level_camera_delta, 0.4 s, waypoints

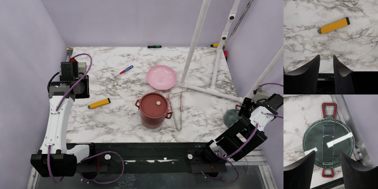R 567 879 378, 21 82 53, 93 0 -37, 49. L -265 746 425, -2 82 57, 100 0 3, 25. Camera 972, 1 87 49, 100 -1 0

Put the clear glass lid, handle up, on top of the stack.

R499546496501503500501 L500500500500500500501
